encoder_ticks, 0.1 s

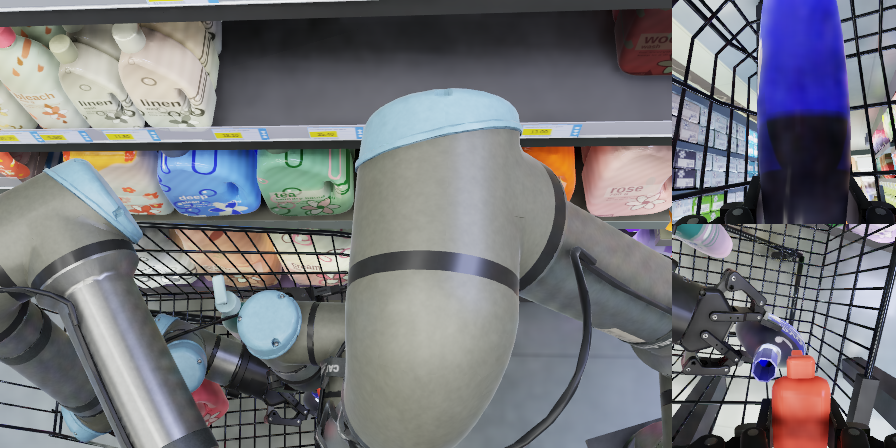R joints -20 -133 -125 -18 91 73, 278 59 -323, -3 -11 -99, -7 -99 11, 35. L joints -76 -173 -108 -45 52 340, 290 76 -512, -48 -75 -46, 83 -55 4, 53. Camera 4 -7 860, 40 -1 -92, -27 -96 -10
1815,538,629,1838,3082,2884,35,1180,80,818,1533,2642,5916,53

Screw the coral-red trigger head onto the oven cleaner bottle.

1815,537,629,1838,3082,2884,0,1180,76,818,1531,2639,5915,14
